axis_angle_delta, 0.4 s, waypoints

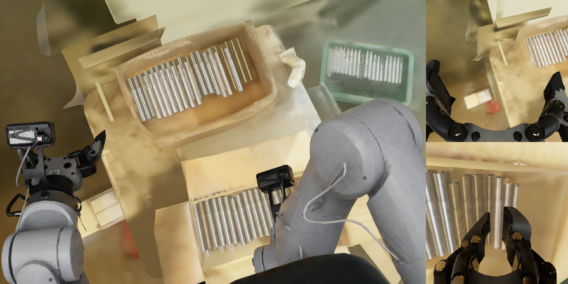R 238 -179 42, 38 -39 -84, 1 -90 43, 16. L 457 233 245, 81 -15 -56, -16 -99 2, 121. Camera 227 28 1170, 16 -4 -99, -26 -97 0

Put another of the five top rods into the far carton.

right position: -0.1 0.0 -0.2; rotation: 0.58 0.48 -0.66 1.0; gripper: 0.0
